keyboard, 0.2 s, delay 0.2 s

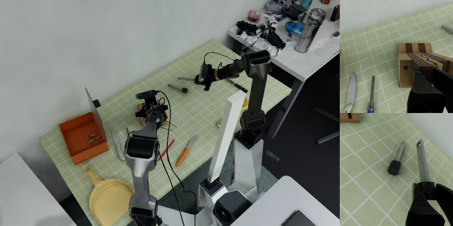R 148 1076 1046, -67 65 36, 15 -36 92, 28. L -93 1004 792, -21 70 68, 96 0 29, 22. Camera 1147, 0 79 61, 100 0 0

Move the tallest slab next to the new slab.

R> x11 L> a5 r15 w12 x11
